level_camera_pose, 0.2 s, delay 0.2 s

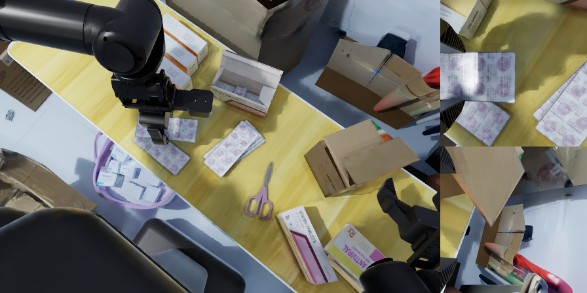R 402 621 98, 22 59 78, 96 0 -27, 94. L -138 707 255, 0 100 0, -10 0 -99, 58. Camera 756, 0 96 28, 100 0 0
R600655275522559578596500473094 L466677314500600500490500401058

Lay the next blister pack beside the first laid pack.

L444679319501600501447501415052
